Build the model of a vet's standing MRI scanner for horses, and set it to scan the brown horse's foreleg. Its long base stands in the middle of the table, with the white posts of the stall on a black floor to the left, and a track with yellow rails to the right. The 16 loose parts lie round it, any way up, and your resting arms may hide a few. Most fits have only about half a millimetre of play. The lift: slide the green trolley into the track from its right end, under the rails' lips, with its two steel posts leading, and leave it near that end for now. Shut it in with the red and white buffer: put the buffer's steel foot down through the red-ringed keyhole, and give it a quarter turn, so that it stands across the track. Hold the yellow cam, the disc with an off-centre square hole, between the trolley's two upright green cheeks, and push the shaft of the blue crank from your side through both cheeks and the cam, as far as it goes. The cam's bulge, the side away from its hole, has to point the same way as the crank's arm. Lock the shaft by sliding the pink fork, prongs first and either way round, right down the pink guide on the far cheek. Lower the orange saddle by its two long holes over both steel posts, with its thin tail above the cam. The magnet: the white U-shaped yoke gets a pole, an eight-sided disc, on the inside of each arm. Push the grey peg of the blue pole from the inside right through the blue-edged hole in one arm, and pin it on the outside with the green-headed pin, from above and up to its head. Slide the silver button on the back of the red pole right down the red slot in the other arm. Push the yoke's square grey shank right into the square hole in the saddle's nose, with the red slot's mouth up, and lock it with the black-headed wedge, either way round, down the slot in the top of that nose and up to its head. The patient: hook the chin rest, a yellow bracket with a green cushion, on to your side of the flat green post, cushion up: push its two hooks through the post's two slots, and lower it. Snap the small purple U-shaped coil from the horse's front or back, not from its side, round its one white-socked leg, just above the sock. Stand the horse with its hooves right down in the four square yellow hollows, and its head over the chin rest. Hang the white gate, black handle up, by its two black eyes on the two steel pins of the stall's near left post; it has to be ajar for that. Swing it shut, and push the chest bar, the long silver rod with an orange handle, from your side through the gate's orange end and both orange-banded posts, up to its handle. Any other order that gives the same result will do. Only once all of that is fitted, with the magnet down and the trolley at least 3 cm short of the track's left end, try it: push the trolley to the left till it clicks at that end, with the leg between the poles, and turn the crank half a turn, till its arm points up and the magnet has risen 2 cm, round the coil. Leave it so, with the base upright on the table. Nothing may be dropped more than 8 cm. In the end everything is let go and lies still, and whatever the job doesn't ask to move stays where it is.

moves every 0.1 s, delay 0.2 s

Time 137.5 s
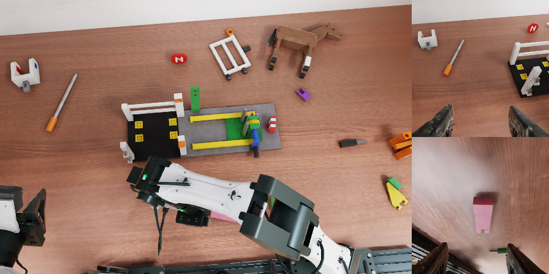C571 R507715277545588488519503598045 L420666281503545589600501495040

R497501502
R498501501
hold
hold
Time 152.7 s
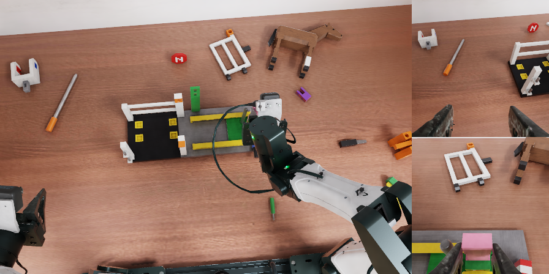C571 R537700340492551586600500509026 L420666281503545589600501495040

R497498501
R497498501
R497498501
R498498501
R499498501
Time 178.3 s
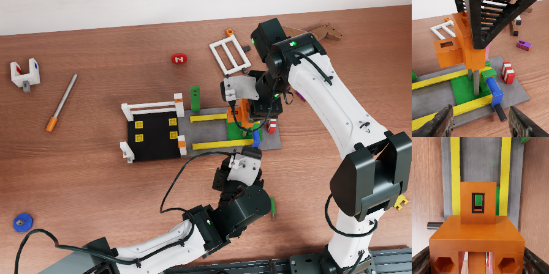C571 R529691336475597497489500599058 L526690309523540589597501475040

R499493501
R499494501
R499496502
R498497504
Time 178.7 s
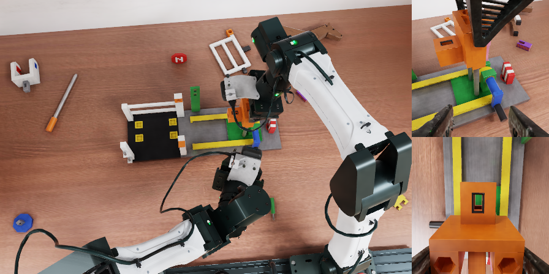C571 R529690335476597496489502599058 L526690309523540589597501475040

R497497504
R497498504
R498499503
hold
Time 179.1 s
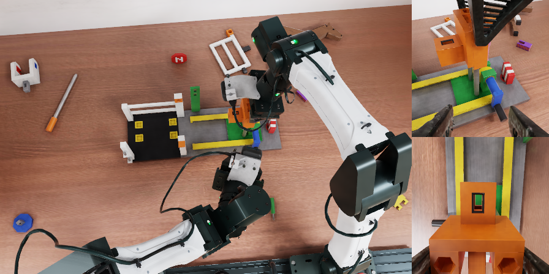C571 R529689335476597496489501599058 L526690309523540589597501475040

hold
hold
R496498499
R492495499
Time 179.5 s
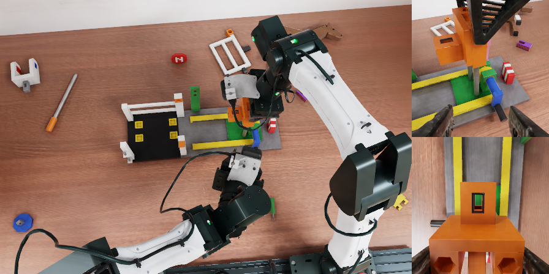C571 R529689336476597497489501599058 L526690309523540589597501475040

R491494499501500500490
R489494498
R489497497
R490500499
R494503499
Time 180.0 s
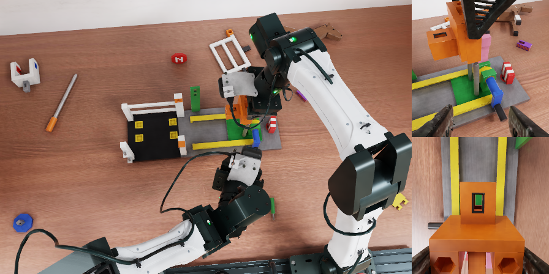C571 R527687336475597498489499599058 L526690309523540589597501475040

R496505498
R497504497
R498503496
R498503496
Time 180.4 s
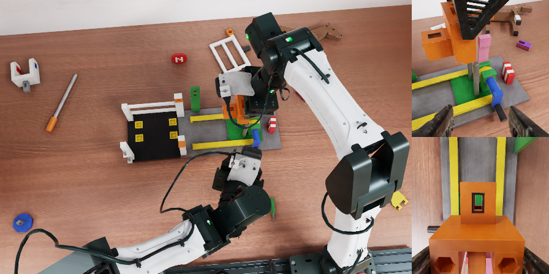C571 R526687337475597498489499599058 L526690309523540589597501475040

R498503496
R498503496
R498503496
R498503497
R500503498
R501503498
R501503498
R501502499
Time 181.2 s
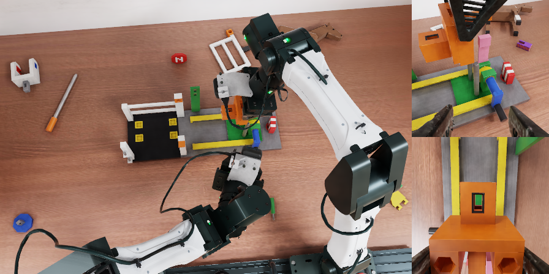C571 R525688336475597498489499599058 L526690309523540589597501475040

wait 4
R500501501
R500503500
R500505500
R500506499
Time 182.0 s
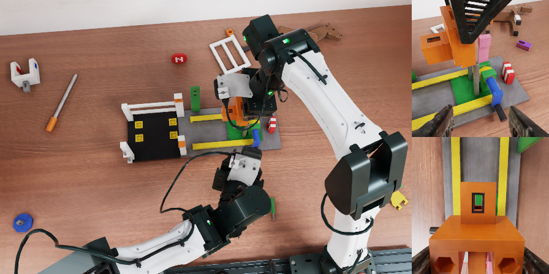C571 R525688336476597497489500599058 L526690309523540589597501475040

R500505499
R500505499
R501506498499500499490
R502503499
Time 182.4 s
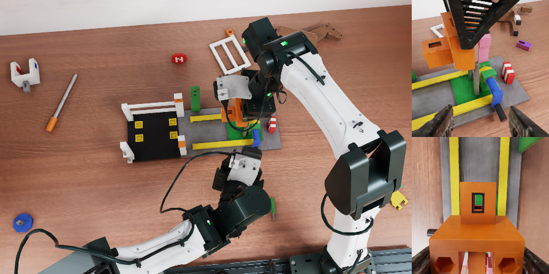C571 R525691336476597497489500599058 L526690309523540589597501475040

R502501499
R502501500
R502501500
R502501500
R502501500
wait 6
R501510501
R501519502501500501490
R501527501
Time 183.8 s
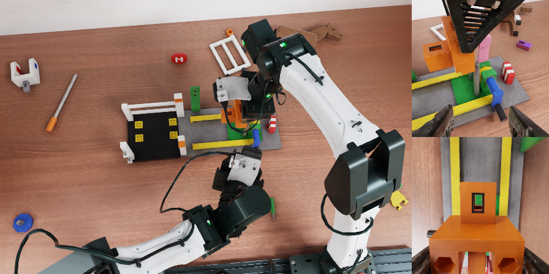C571 R525692336476597497489500599058 L526690309523540589597501475040

R502527499
R501525499
R501524499
R500519499
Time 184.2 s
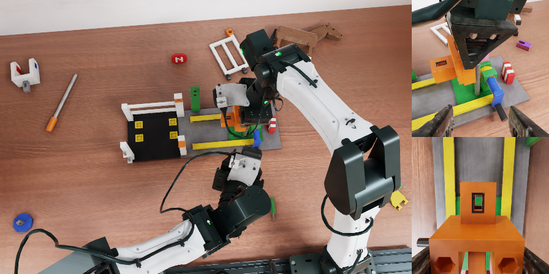C571 R525700336476597498489500599058 L526690309523540589597501475040

R500516499
R500513500
R499512500
R499511500
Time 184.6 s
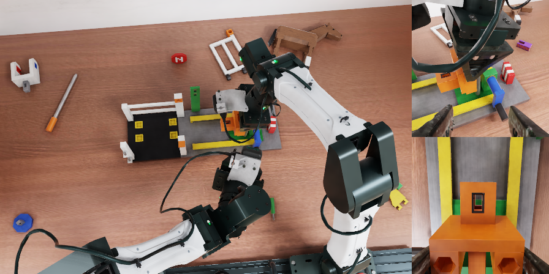C571 R526707336476597498489500599058 L526690309523540589597501475040

R499510500
R499507500
R499507500
R499508500
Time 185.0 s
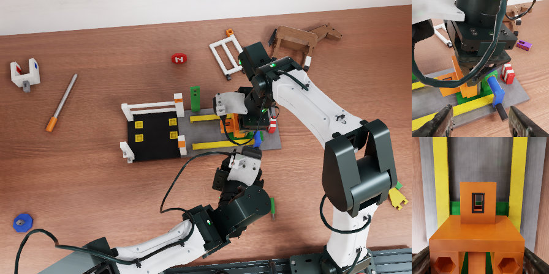C571 R526710336477597497489500599058 L526690309523540589597501475040

R499508500
R499505500
R499503500
R499503499
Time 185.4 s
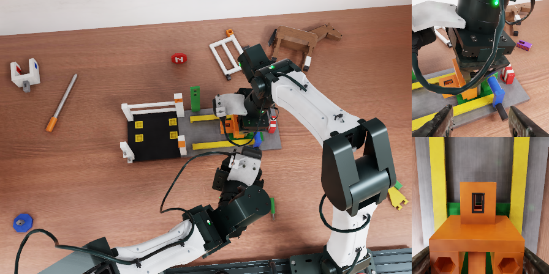C571 R526712336477597498489500599058 L526690309523540589597501475040

R499503499
R499503499
R499503499
R499502499
R499502499
R499502499
R499502499
R499502499
R499502499
R499502499
R499502499499500501514
R499502499499500501512
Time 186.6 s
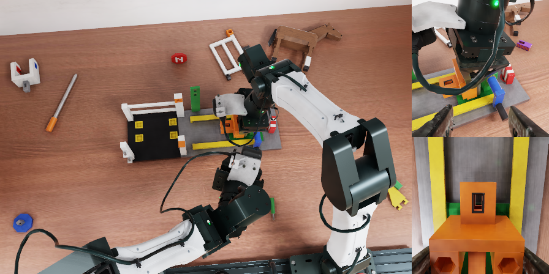C571 R526712336476597498489499599058 L526690309523540589597501475040

R500502498499500501508
R500501498
R500501498
R500501498
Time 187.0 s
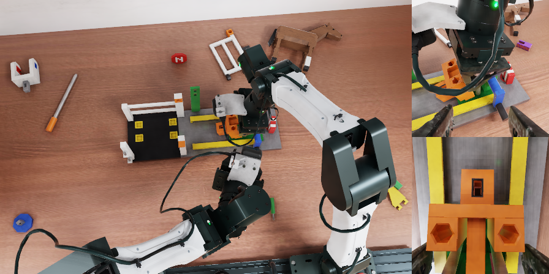C571 R525712336476597498489499599069 L526690309523540589597501475040

R500501498
R500501498
R500501498
R500501498
R500501498
R500501498
R500501498
hold
R500501498
R500501498
hold
R500501498
hold
R497500497500500493509
R494500496500500488509
R494499500501500486505
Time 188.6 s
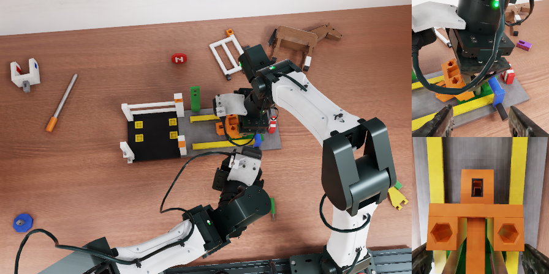C571 R525712336475597498489499599071 L526690309523540589597501475040

R491497504503500484500
R491496505504501482500
R490494506505501484500
R491492508506501486500
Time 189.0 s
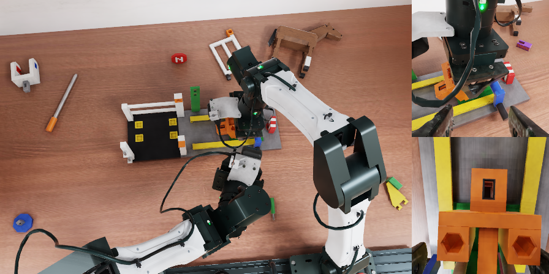C571 R525713334489599495488504599077 L526690309523540589597501475040

R493489510507502487500
R494486513508502491500
R495485514509502494500
R497485513508501497494
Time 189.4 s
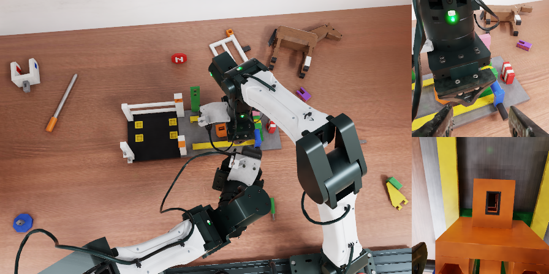C571 R523715332503600493487507599077 L526690309523540589597501475040

R497485512507501498494
R496485511507501498500
R496486511507501498500
R496488508506500499500
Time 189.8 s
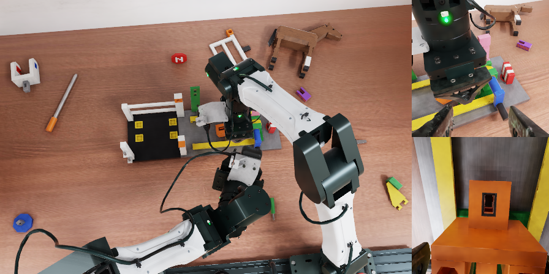C571 R522715333505600495488506599073 L526690309523540589597501475040

R497492505504500499500
R499494503502500500492
R499495502502500500492
R499497500
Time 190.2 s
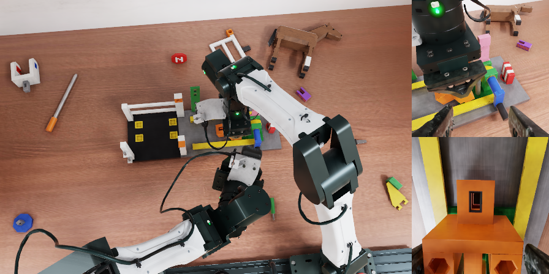C571 R522713335507600499489501599071 L526690309523540589597501475040

R499497500
R499497500
R500497500
R500497500500500501479
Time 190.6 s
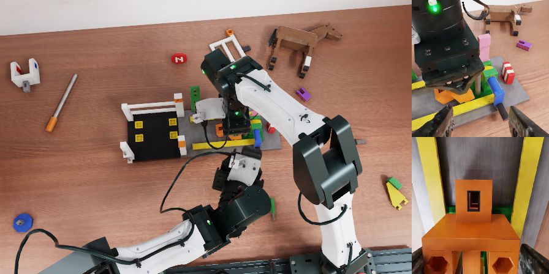C571 R521713335507600500489501599065 L526690309523540589597501475040

R500497500500500501479
R499497500500500501487
R500498500500500501487
R500497501500500501487
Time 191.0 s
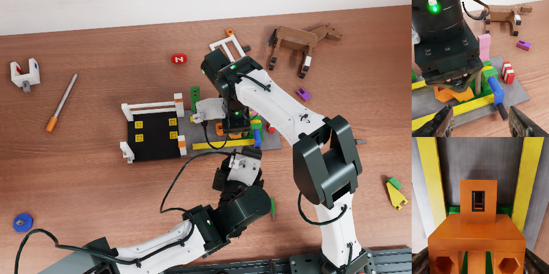C571 R521713335507600500489501599058 L526690309523540589597501475040

R500497501
R500497501
R500498501
R499497501
R499498501
R499498501
R500498501
R500498501
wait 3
